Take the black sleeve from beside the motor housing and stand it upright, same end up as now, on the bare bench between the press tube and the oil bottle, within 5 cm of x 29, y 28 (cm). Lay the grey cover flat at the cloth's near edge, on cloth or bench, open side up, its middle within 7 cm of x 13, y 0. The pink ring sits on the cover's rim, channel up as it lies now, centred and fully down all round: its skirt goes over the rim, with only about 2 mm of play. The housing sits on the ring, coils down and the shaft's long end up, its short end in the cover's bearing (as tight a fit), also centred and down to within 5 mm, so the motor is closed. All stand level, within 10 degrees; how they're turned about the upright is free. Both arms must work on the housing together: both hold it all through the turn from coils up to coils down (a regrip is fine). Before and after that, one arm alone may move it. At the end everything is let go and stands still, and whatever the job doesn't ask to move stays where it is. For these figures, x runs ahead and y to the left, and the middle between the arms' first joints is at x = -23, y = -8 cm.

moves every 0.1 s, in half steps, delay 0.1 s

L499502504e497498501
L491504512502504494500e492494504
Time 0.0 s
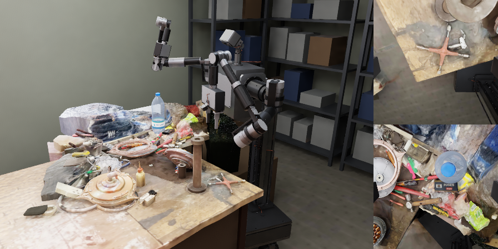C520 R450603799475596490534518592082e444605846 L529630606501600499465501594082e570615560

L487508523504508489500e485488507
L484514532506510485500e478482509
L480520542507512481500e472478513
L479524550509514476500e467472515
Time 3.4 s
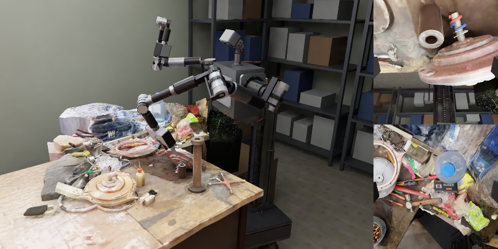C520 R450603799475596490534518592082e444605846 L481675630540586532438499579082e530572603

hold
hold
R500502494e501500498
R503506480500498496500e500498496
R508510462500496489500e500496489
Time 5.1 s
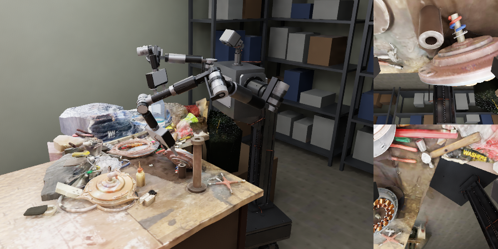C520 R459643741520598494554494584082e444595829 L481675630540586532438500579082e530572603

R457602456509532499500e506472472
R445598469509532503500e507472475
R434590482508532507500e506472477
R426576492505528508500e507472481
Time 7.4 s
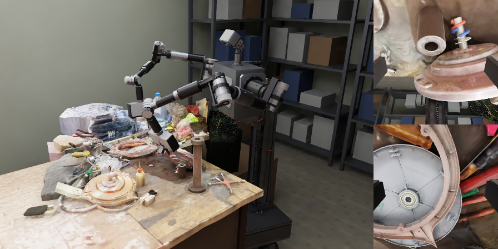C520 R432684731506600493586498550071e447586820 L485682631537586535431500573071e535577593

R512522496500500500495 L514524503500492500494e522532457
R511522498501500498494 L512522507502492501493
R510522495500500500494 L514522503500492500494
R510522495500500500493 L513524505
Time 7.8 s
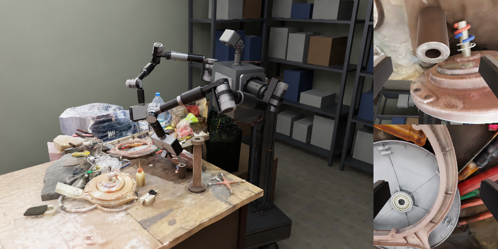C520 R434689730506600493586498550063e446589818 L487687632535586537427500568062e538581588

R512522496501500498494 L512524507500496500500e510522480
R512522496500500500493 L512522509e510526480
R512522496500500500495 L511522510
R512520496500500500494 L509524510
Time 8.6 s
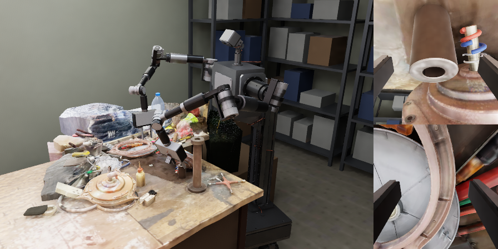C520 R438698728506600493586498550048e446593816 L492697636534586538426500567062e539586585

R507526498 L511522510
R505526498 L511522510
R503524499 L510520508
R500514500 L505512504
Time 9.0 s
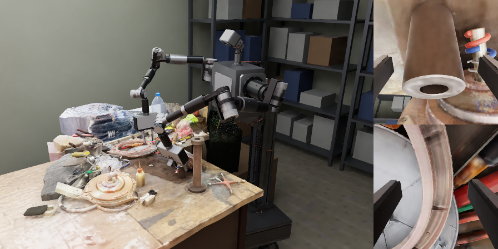C520 R440703728506600493586498551047e446596815 L494702638534586538425500567062e538588585

R500510500 L503510503
R501510498 L503510503
R503508499500500500460 L503506503501500498460
R502502501500500500460 L502502501501500498460
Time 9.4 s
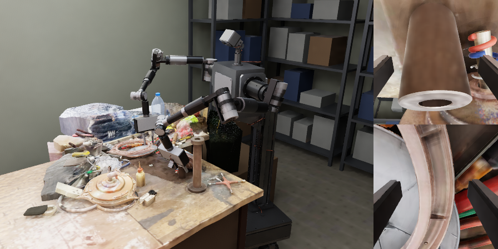C520 R440705728506600493586498551021e446597814 L495704639534586538426500567042e538589585

R500500500500500500479 L500500500500500500460
R500500500500500500480 L500500500500500500460
R500500500500500500480 L500500500500500500460
R500496500 L499496497
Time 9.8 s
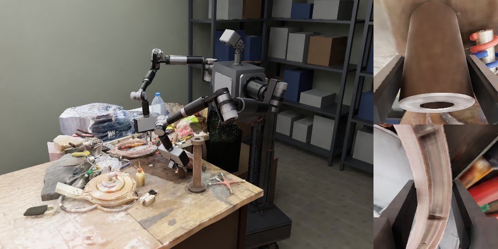C520 R440705728506600493586498551021e446597814 L495704638534586538426500567042e538589585

R500492500 L497494497
R500484500 L492488493
R500478500501500498490 L492482488
R498474499 L490480486
R498474499 L488478487
R498476499 L489480490
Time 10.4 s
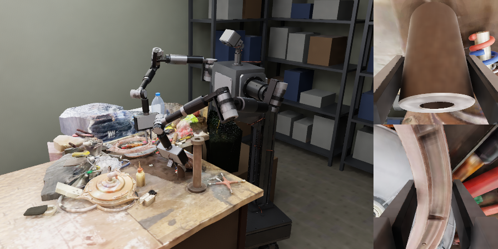C520 R440700728507600494586497550021e446594814 L493700636535586537426501567042e538588585

R498478499 L491482490
R500486500 L494488493
R500492500501500498490 L495494496e505506493
Le505506493
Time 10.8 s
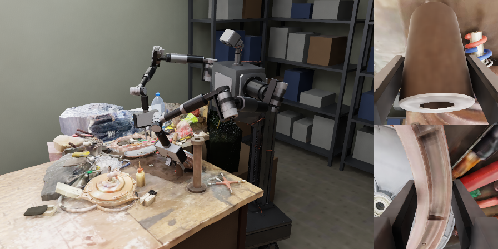C520 R441697728508600494586496551021e446593815 L491697634535586537426501567042e538587585

hold
hold
hold
R503500497 L499500497
R507502494 L496500494
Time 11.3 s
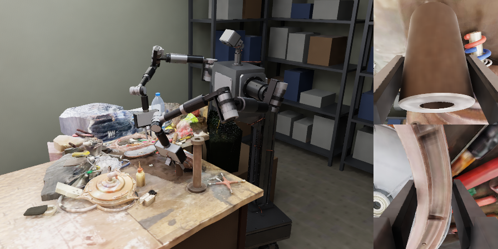C520 R441697728508600494586496551021e446593815 L491697634535586537426501567042e539588584

R512502492 L492502488
R519500488 L487504482
R522500487 L486504480
R523502485 L485504477
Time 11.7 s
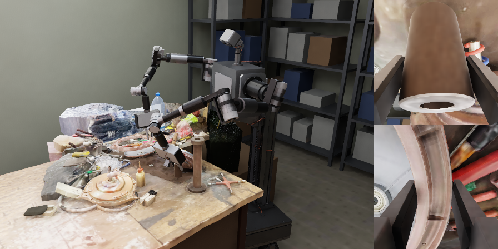C520 R444697726508600494586496550021e447593813 L489698630534586538425501567042e538590584

R523502485 L485506477
R523502485 L485506477
R523502485 L484504479
R523502485 L484504479
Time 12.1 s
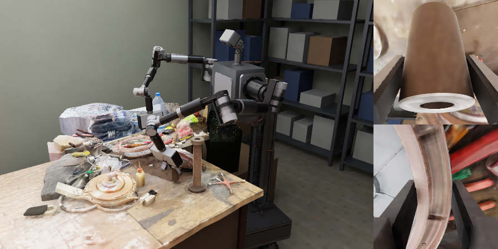C520 R448697722508600494586496550021e447593810 L485699625534586538425501567042e537592585

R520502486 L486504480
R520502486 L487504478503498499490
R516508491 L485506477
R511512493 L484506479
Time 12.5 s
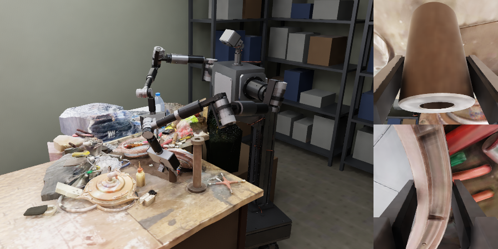C520 R452698719508600494586496550021e448593807 L482700620535585539425500566042e535595586

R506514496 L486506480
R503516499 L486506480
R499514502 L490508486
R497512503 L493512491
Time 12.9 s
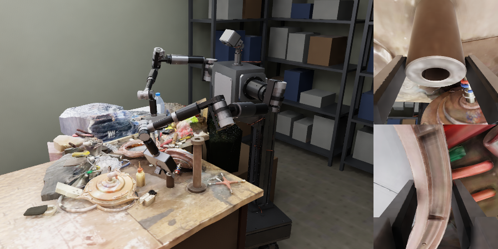C520 R454701719508599494586496551021e448594806 L479700616534585539425500566041e533598588

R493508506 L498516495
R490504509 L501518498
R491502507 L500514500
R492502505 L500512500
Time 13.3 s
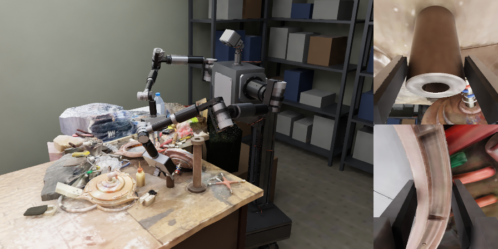C520 R453702720508600494586496551021e448595807 L479702615534585540425500566041e533600588

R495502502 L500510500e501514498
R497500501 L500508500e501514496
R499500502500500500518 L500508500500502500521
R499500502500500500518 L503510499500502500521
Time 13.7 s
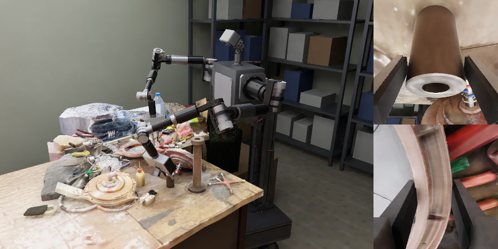C520 R452702720508600494586496551031e447595807 L478703615534585540425499566049e533602588

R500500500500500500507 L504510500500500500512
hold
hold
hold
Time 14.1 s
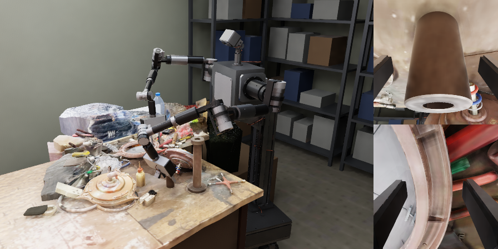C520 R452702721508600494586496551040e447595807 L479705616535585539425500567063e533602588

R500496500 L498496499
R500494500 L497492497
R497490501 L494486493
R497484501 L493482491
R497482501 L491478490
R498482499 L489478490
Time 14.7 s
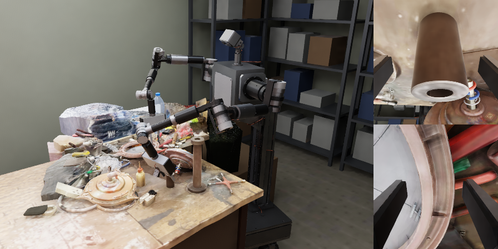C520 R451699721508600494586496550040e447594808 L478701614535585539425500566063e533602589

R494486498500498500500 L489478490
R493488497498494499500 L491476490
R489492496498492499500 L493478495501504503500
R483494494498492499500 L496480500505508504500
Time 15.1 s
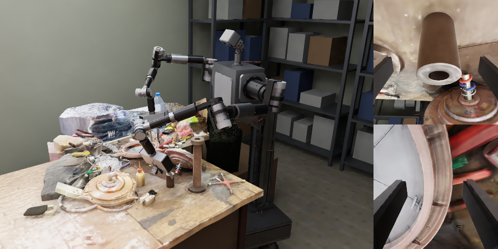C520 R450697720508599494584496554040e448593808 L476696612534585539426499567063e532600589

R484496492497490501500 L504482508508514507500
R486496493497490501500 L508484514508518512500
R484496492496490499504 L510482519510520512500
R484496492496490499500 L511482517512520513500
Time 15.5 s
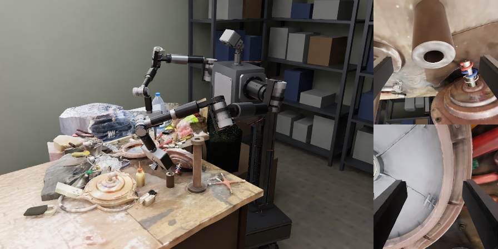C520 R446696719509599492580498560041e447593808 L477693614534585540434491575063e534598587

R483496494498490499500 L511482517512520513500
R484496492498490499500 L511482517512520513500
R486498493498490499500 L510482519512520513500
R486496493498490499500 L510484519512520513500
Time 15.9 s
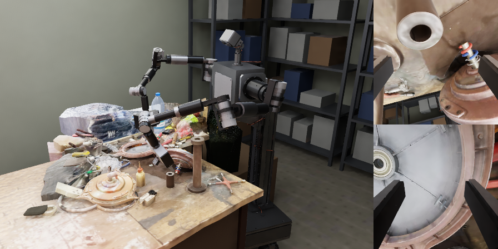C520 R442695717510599491574498567043e447595808 L479688619532584544450475583063e539596582

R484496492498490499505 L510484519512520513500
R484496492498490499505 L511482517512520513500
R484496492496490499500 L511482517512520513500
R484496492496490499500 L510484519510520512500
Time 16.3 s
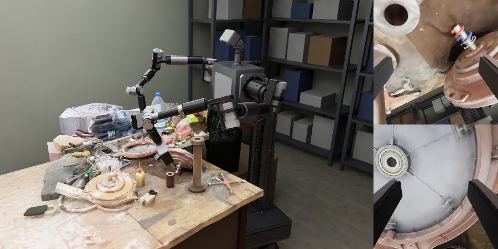C520 R438694716511599490569499573047e447597807 L482685623530583547467463587063e543595579

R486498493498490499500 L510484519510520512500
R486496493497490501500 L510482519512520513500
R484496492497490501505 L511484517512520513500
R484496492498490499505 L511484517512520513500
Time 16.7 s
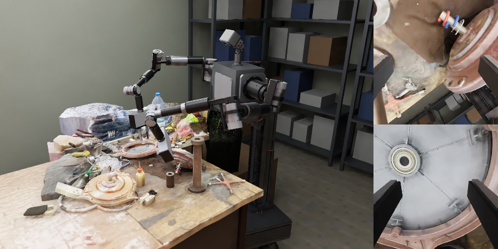C520 R435693714512599489563501578051e448598806 L484681627530582550485452587063e546595576

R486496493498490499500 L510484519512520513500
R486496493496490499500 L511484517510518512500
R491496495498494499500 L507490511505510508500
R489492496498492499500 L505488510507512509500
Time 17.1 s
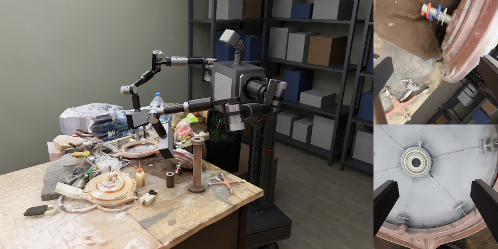C520 R432692713513598489558502582052e448599804 L486678630529580552500446584063e548595574

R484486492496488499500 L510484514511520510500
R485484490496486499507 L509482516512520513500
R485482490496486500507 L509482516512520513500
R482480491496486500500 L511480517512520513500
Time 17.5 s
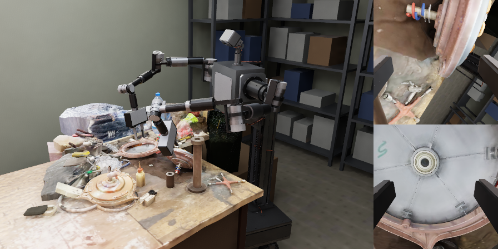C520 R428689711515598487548504587058e449600802 L487674634529579555519439577063e550596573

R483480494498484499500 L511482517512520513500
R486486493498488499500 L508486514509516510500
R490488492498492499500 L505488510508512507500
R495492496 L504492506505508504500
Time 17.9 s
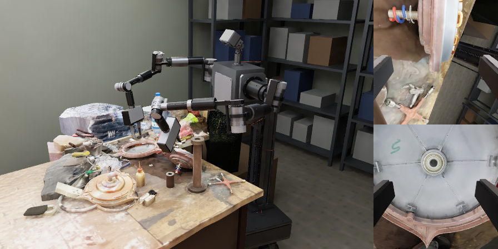C520 R425685710517598487540505592058e449600799 L489670637530577557533436569063e551597572

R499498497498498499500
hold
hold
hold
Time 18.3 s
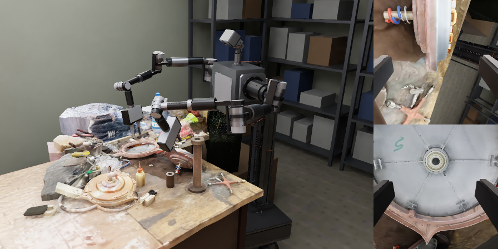C520 R425685709517598487539505592058e450600799 L489670637530576557534435568063e551597572

hold
R500504500 L499502502
R501508498 L500502504
R503516497 L502506507
R505522498 L499508508
R504526500 L501510509
R505526498 L501510509
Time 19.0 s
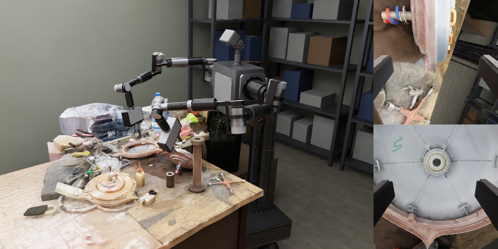C520 R426689709518597486539506592058e450602798 L490671638530576557534435568063e551597572

R506526496 L500510511
R506528496 L500510511
R505528498 L500510511
R505526498 L500510511
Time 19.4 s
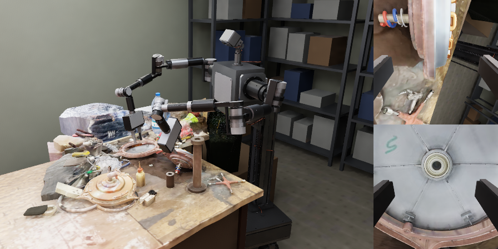C520 R427695708518597486539506592058e450605798 L490673640530576558534435568063e550598572

R505526498 L501512509
R505528498 L500512511
R505528498 L501514513
R508528496 L501516515
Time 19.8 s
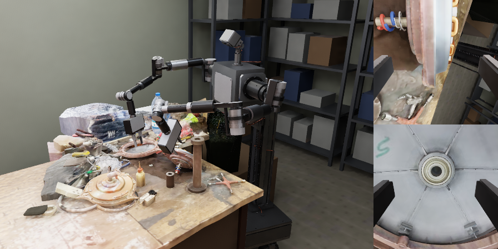C520 R428700707518597486539506592058e450608797 L490676643530576558534435568063e549599573

R506528496 L500518517
R505526498 L499518519
R505526498 L499520519
R505528498 L499520519
